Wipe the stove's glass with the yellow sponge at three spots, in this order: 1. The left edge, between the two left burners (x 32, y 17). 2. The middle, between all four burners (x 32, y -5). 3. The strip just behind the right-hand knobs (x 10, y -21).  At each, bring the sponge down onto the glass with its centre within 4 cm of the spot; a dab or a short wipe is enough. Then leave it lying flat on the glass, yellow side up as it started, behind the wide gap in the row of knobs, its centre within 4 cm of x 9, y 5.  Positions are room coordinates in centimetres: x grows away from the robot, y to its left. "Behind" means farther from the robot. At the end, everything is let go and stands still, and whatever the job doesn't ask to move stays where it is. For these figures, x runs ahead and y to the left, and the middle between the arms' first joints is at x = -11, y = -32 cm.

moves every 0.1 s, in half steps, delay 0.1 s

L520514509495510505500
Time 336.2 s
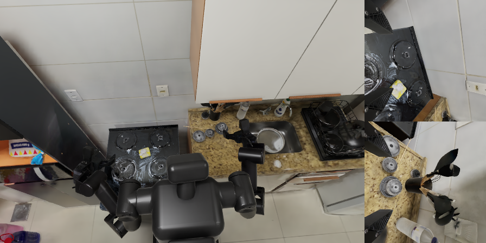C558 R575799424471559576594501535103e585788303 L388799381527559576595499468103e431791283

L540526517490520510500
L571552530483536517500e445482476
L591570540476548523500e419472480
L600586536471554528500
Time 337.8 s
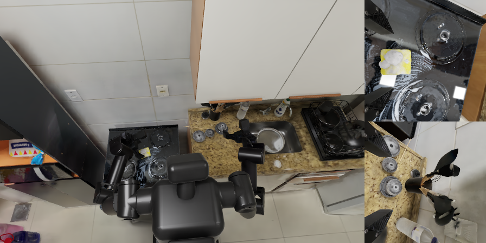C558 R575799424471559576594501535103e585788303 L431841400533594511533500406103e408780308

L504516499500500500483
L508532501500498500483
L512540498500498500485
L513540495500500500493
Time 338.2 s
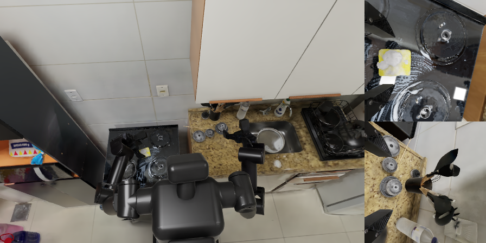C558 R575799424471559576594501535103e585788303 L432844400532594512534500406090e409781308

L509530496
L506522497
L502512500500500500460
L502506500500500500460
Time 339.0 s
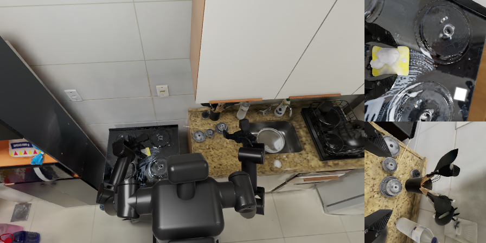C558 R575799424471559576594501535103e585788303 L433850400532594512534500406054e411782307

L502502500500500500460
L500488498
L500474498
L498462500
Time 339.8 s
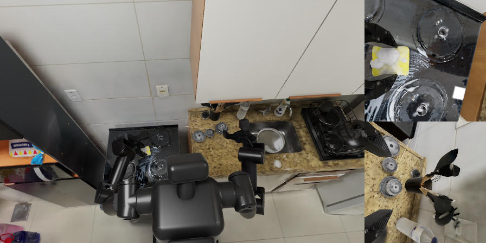C558 R575799424471559576594501535103e585788303 L434843399532594511534500406054e409781307

L496496503
L496496503
L496496503
L498496502
L498496502
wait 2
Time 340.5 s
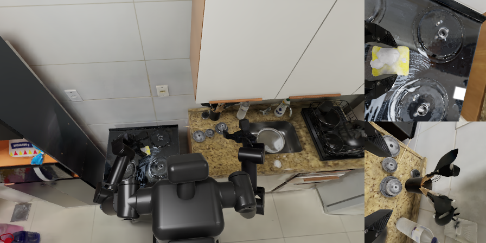C558 R575799424471559576594501535103e585788303 L434842400532594512533500406054e408780307

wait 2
L482500499500498500490
L461498497500496500490
L426500495498492500490
L403504493498488500490
L382504491500486502490
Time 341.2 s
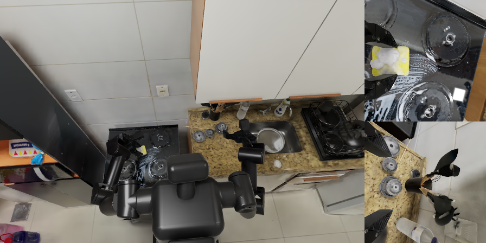C558 R575799424471559576594501535103e585788303 L425841400533594513537500407054e405778306

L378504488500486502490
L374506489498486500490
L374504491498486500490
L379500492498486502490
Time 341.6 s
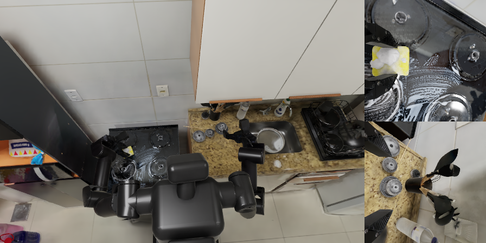C558 R575799424471559576594501535103e585788303 L398842398531594516546499411054e398773305

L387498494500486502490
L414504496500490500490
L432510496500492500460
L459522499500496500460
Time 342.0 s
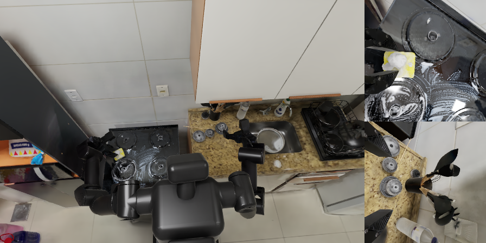C558 R575799424471559576594501535103e585788303 L382843397530594518552500414033e394769306

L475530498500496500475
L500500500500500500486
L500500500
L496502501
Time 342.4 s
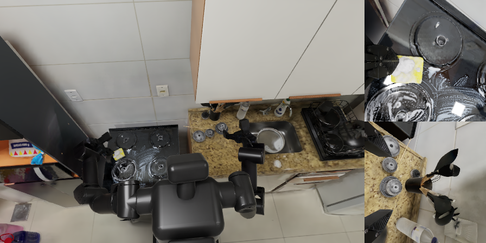C558 R575799424471559576594501535103e585788303 L377845397529594519553500415000e394768308

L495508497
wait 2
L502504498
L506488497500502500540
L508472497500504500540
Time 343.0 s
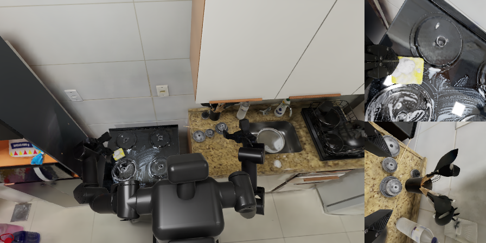C558 R575799424471559576594501535103e585788303 L377845397529594518553500415003e394768308

L521470494500506500540
L533478492498508502540
L539494491498508500540
L535506491500508500540
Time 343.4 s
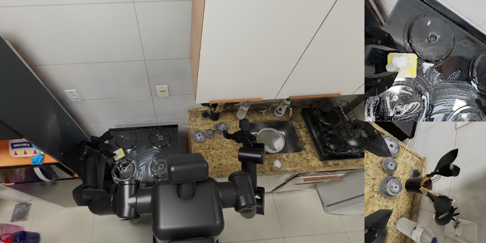C558 R575799424471559576594501535103e585788303 L382839397530594517549500413054e393768306

L521510492498504500540
L509506494498502500529
L502502498500500500518
L502502498500500500507
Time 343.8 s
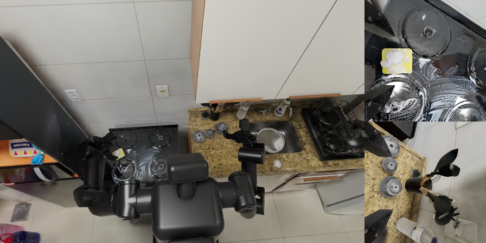C558 R575799424471559576594501535103e585788303 L385840396530594516547500412101e394769304

hold
hold
hold
L504518501500496500483
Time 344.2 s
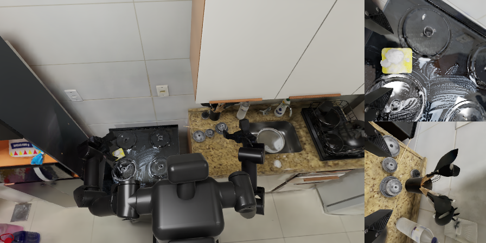C558 R575799424471559576594501535103e585788303 L385840396530594516547500412103e394769304

L509534504500492500483
L513542504498496498486
L515542503498500498494
L509530506
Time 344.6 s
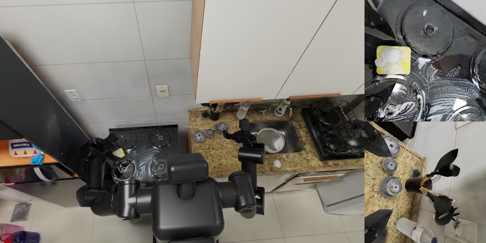C558 R575799424471559576594501535103e585788303 L387846396530594517549500413087e396771305

L507522505
L502512502500500500460
L502504502500500500460
L500500500500500502460
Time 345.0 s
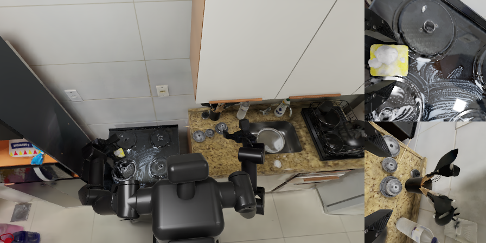C558 R575799424471559576594501535103e585788303 L388850397530594517549500413072e397772307

L500500500500500502460
L500502500500500500460
L500502500500500500460
L500502500500500500460
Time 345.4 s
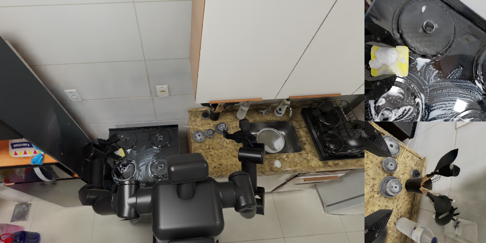C558 R575799424471559576594501535103e585788303 L388850397530594517549500413054e397772306

L500488500
L500474500
L500462500
L496456501
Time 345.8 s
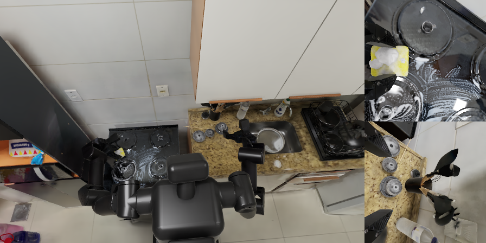C558 R575799424471559576594501535103e585788303 L389847397530594517549500413054e397772306

L498472500
L496488501
hold
hold
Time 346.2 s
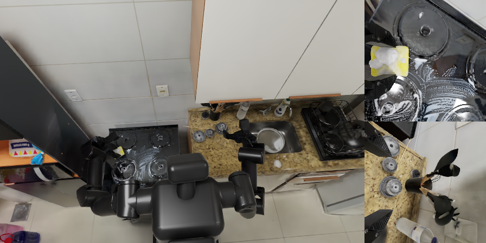C558 R575799424471559576594501535103e585788303 L388843397530594517549500413054e396771305

hold
L491496498
L486496499500498500490
L473498499500496500490
L467498500500496500490
L462496501500494500490
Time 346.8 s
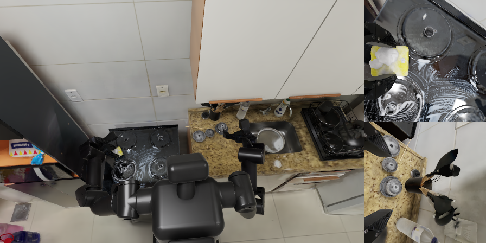C558 R575799424471559576594501535103e585788303 L385843396530594517550499414054e395770305

L462496503502494500490
L468502502
L474506501500496502490
L484518501
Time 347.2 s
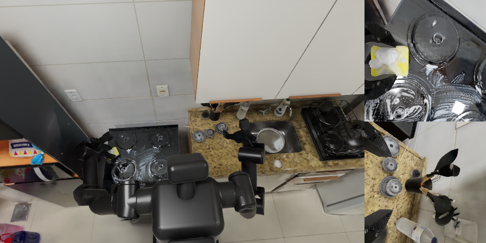C558 R575799424471559576594501535103e585788303 L379843396529594518553500415054e394768307

L490528502
L498530500
L500524502
L501520504
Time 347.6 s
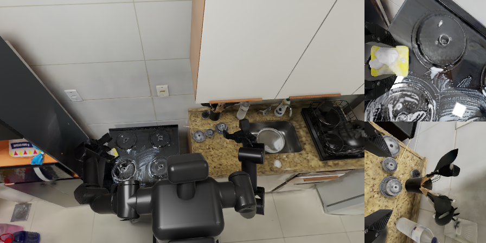C558 R575799424471559576594501535103e585788303 L377848396528594518554500416054e394769308

L500520502
L496512503
L490506500
L486502501
